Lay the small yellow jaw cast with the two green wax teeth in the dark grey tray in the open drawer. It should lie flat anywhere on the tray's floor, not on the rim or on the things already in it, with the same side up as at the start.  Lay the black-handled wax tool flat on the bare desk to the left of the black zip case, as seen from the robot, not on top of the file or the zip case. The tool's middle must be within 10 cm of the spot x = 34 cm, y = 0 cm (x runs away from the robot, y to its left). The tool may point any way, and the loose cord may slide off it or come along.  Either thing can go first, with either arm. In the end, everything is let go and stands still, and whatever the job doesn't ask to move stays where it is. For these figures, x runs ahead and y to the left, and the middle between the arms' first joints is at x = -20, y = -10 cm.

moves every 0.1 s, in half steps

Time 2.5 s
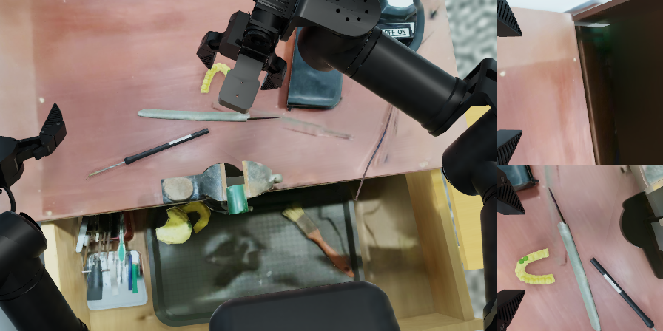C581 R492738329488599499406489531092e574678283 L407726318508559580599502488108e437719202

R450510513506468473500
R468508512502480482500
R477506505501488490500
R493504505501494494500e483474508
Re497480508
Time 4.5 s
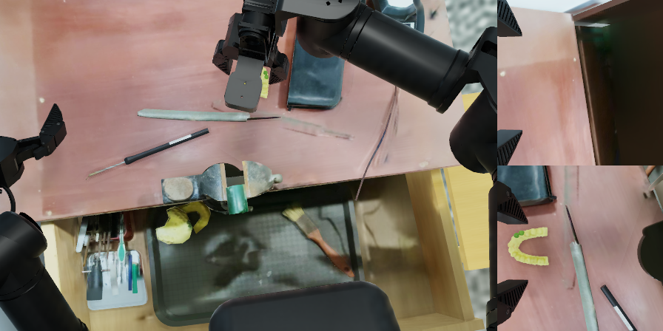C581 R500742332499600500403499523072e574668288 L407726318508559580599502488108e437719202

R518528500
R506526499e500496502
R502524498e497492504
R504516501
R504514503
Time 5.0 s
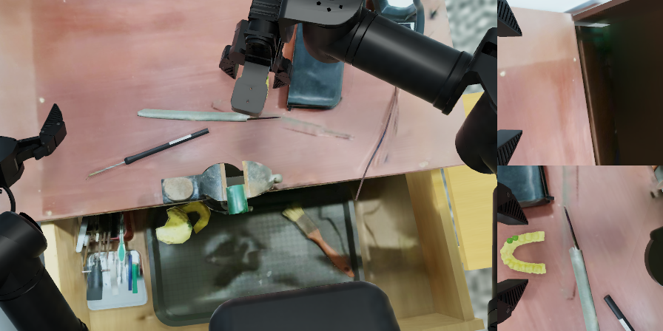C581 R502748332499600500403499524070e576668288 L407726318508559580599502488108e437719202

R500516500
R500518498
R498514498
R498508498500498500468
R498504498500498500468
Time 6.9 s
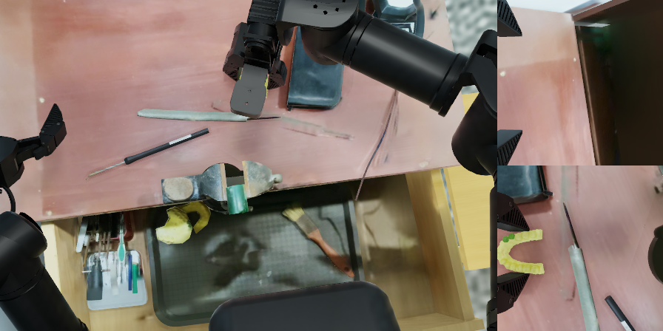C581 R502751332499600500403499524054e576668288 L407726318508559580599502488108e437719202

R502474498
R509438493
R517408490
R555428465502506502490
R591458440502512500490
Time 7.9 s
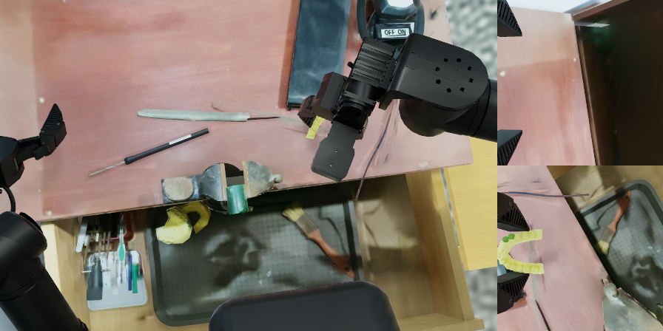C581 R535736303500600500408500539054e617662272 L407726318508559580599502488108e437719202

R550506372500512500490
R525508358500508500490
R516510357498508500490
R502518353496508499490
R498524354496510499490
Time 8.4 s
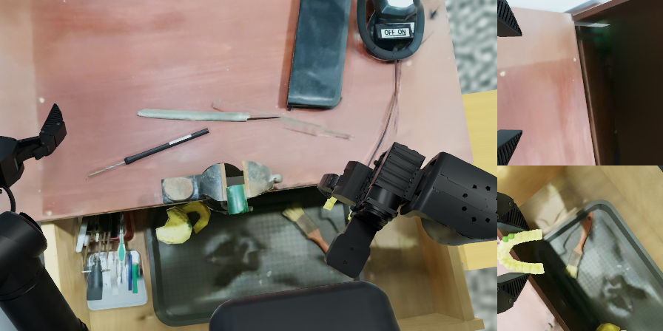C581 R540738270500600503413499549054e625665261 L407726318508559580599502488108e437719202

R478550362496510501490
R465574374494512501490
R449600398492512499490
R441616427492512499490
R436622453496514499490
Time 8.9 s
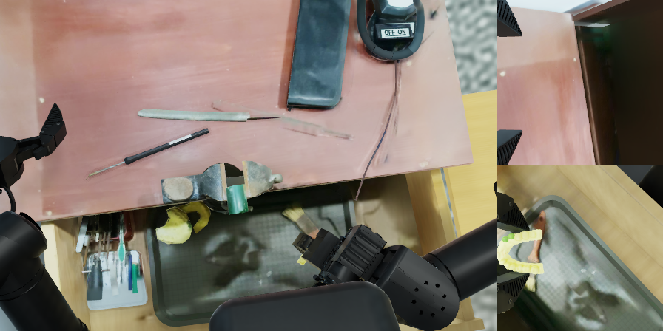C581 R529760249500600501420499560054e610688259 L407726318508559580599502488108e437719202

R434620467498514500490
R441620474498512500490
R450620481498512500490
R471602488498508498490
R487586492
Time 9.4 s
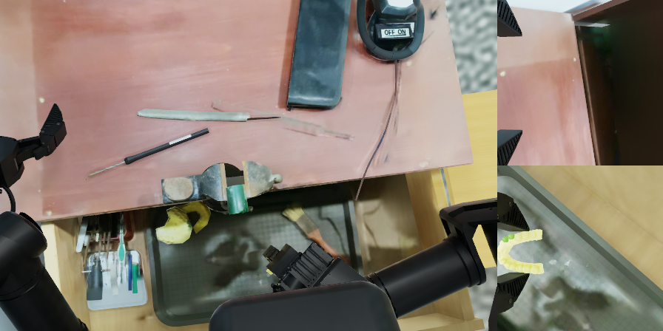C581 R518789244500600500425500567054e596703252 L407726318508559580599502488108e437719202

R496558499
R498536500
R496514501
R496502501
R496498501
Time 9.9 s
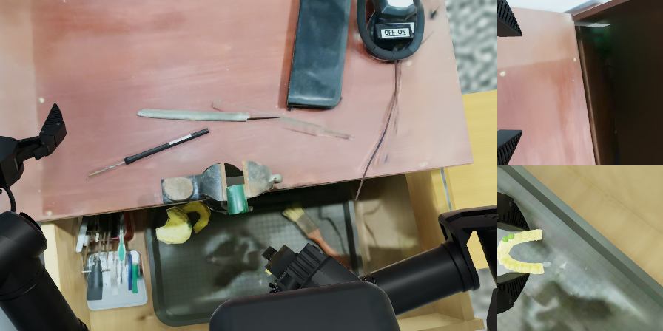C581 R518795244500600500426500567054e595705249 L407726318508559580599502488108e437719202

R496498501
R496498501
R496498501
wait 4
R500508500
R500514500
R502516500
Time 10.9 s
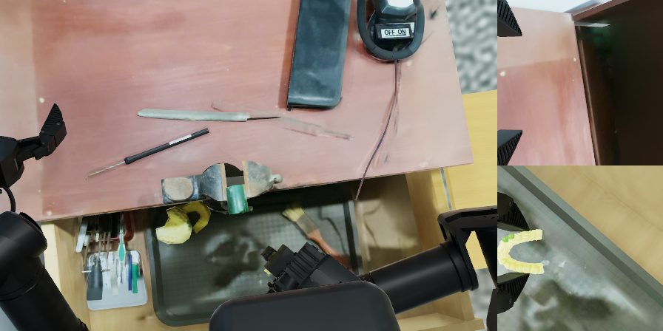C581 R517797244500600500426500567054e595705249 L407726318508559580599502488108e437719202

R500516500
R500516500
R500512500
R502506498
hold
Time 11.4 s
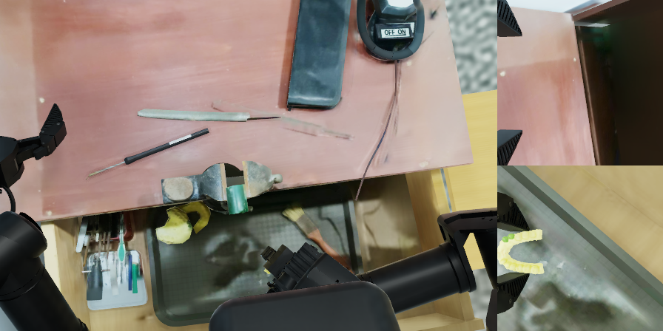C581 R517799244500600500426500567054e594706248 L407726318508559580599502488108e437719202

hold
hold
R500502500502500500517
R502500500502500500517
R502498500500500500514
R502498500500500500506
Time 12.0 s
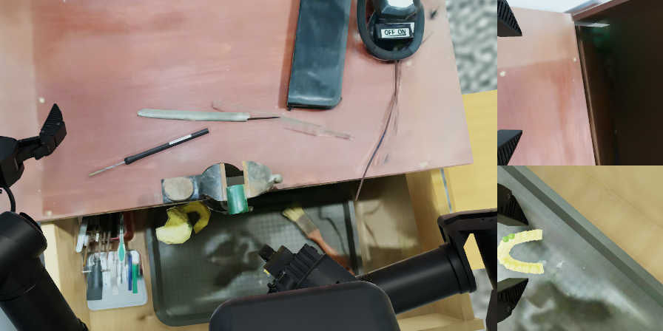C581 R517799244500600500425499567068e595705248 L407726318508559580599502488108e437719202

R508478501
R512460502
R518428504
R525402505
R525392507
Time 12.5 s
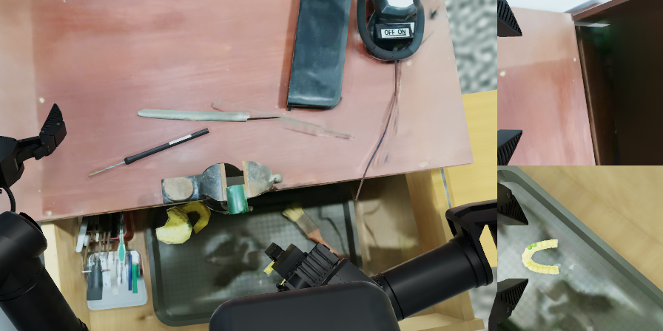C581 R521782244500600500426500567069e599702252 L407726318508559580599502488108e437719202

R525392505
R514436504
R504482503
R504500501
R504500501
R504500501
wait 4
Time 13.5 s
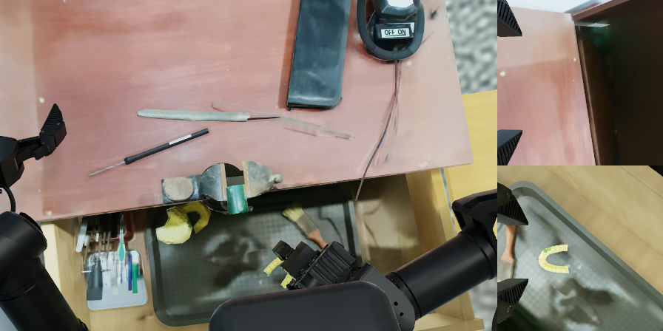C581 R523772244500600500425499567069e601698256 L407726318508559580599502488108e436719201

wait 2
L509502495498506502500
L517504490494514503500
L541510479486530510485
L559514470482542514485
L574520460477552517474e403460473
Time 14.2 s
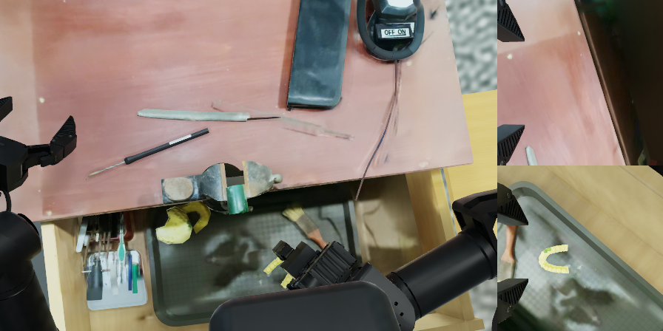C581 R523772244500600501425499567069e601698256 L416728313522568570593506464096e425715199

L581522455475560519480e397450484
L581524453475562519474
L583524453475562519482
L579522454475560519475
L577520456475558519482
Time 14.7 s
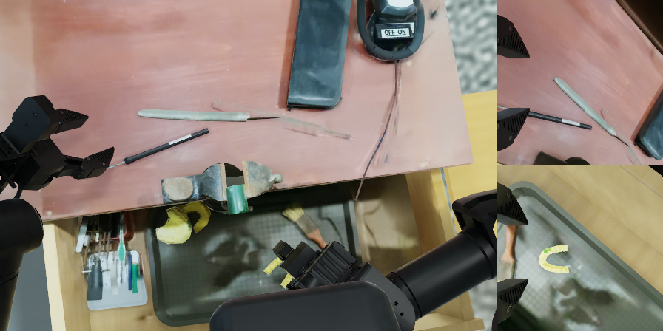C581 R523772244500600501425499567069e601698256 L437733300539585535559506419061e403702201

L565518465480548515480
L554514473484540514487
L535510483489526509490e468462540
L519506491493516505494e474466527
L503502496497506504500
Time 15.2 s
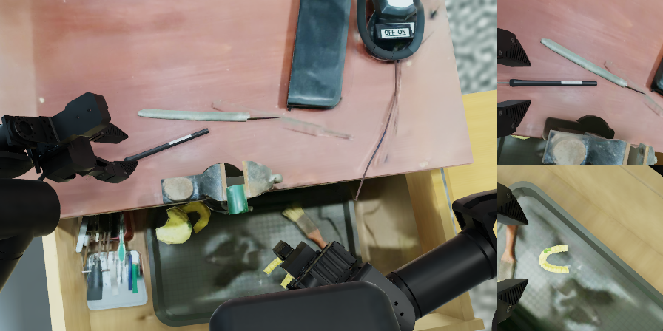C581 R523772244500600501426499567069e601698256 L447735295538591515536500407043e395693211

hold
hold
hold
L508518503500500500493
L515536508500500500493
L519544507498500500492
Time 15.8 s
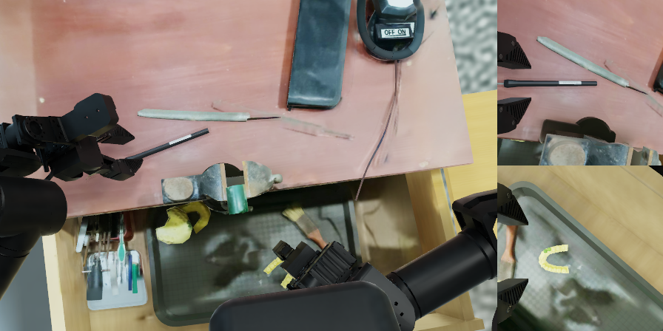C581 R523772244500600501426499567069e601698256 L449740296538591515536500407037e396695211

L518538504498500500495
L513530506
L508516503
L506514503
L505514505e500500502
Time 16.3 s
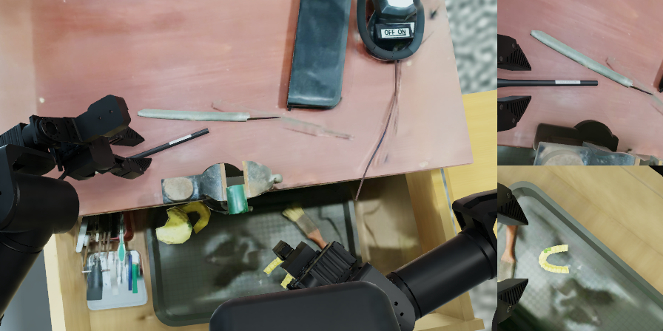C581 R523772244500600501426499567069e601698256 L452746297538591514536500407033e399697212

L506516501e500500502
L504514503
L506514503
L506514501
L504512503
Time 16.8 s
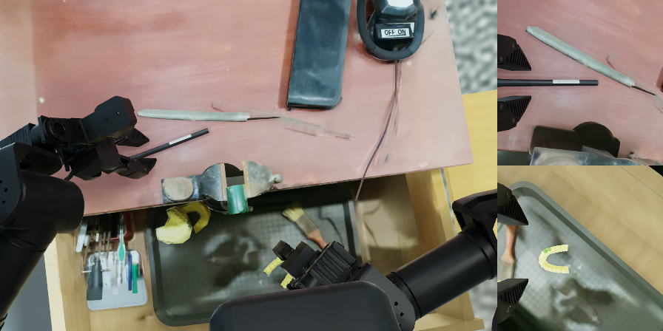C581 R523772244500600501426499567069e601698256 L453749297538591514536500407033e399698212

L502508500500500500466
L502506500500500500466
L502502500500500500476
L502502500500500500490
L500502500500500500490
L500502500500500500490
L502488502
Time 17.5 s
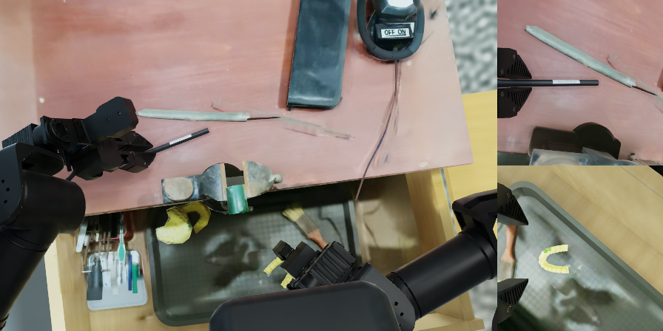C581 R523772244500600501426499567069e601698256 L453749297538591514536500407011e399698213

L504474503
L509438509
L514412516
L522424562
L527450601
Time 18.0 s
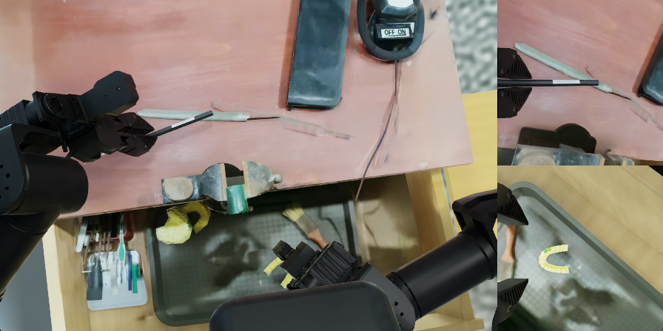C581 R523772244500600501426499567069e601698256 L457735305538591514535500406011e400694224

L528480623
L525494631e546470609
L525510625e551470600
L520516622
L515542581
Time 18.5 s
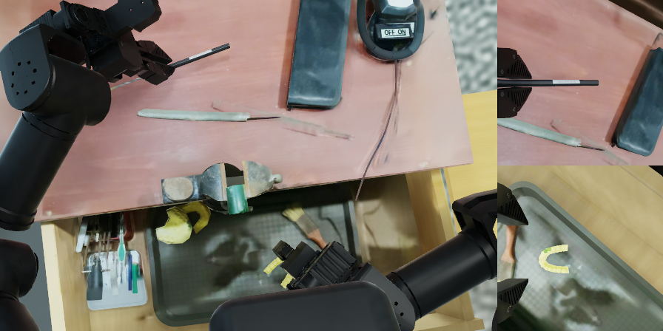C581 R523772244500600501426499567069e601698256 L463735333538591515535500406011e412689247

L506560545
L500554516
L502536502
L500516500
L502506498
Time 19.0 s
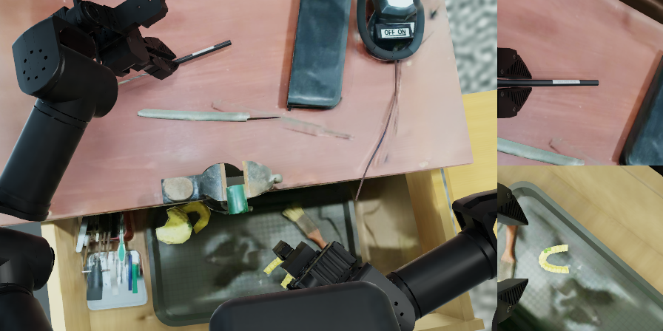C581 R523772244500600501426499567069e601698256 L464746339538592514536500407011e417691250

hold
hold
L502504500
L502510500
L502514500
L500516500
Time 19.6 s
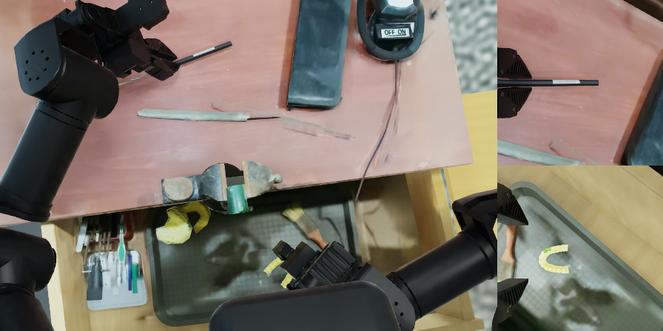C581 R523772244500600501426499567069e601698256 L464748339538591515535500406011e417691250

L500514500
L500510500
L502504500
hold
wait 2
L500500500500500500526
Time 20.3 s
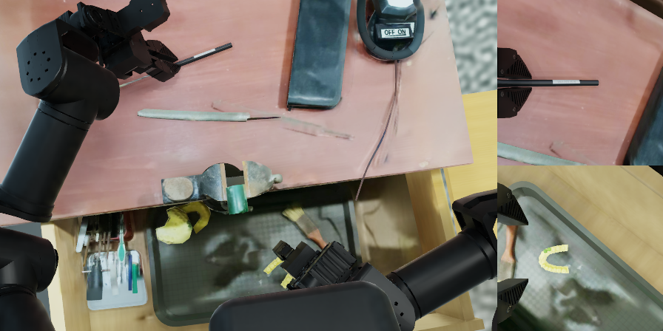C581 R523772244500600501426499567069e601698256 L464749339538591514535500406012e418692250

L500500500500500500526
L500498500500500500522
L498498500500500500509
L492482497
L487466494
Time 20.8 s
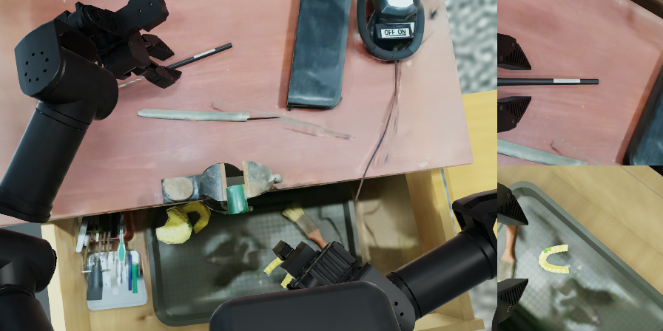C581 R523772244500600501426499567069e601698256 L463748338538591514535500406035e417691249

L475438493
L467418489
L463408493
L465410491
L480446495
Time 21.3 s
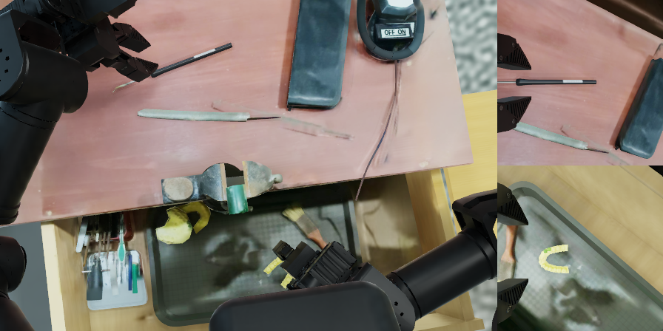C581 R523772244500600501426499567069e601698256 L455729336538591514536500407035e409685249

L494480501
hold
hold
hold
hold
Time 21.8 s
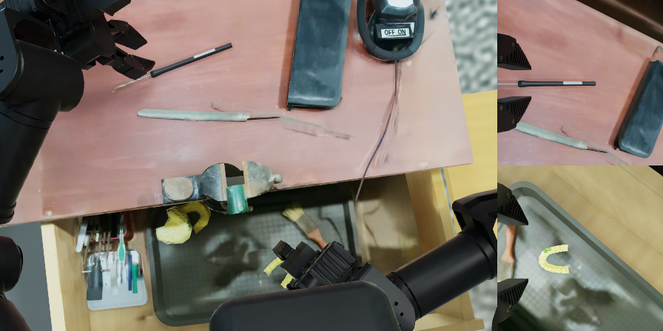C581 R523772244500600501426499567069e601698256 L455728336538591515536500407035e409684249

hold
hold
hold
hold
hold
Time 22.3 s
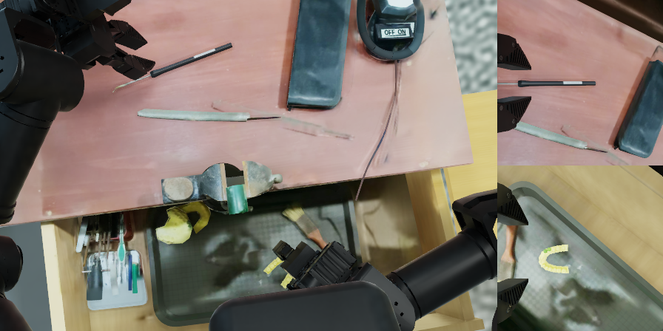C581 R523772244500600501426499567069e601698256 L455728335538591515536500407035e409684249

hold
hold
hold
hold
hold
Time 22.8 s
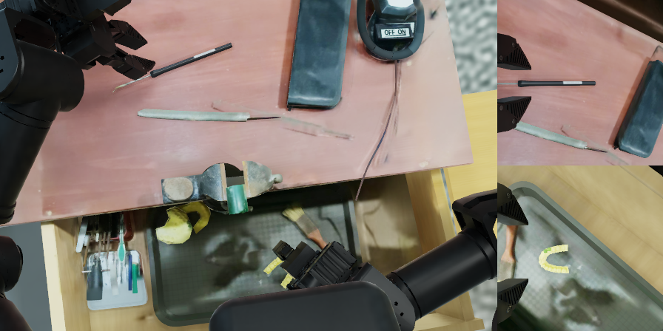C581 R523772244500600501426499567069e601698256 L455728335538591515536500407035e409684249

done
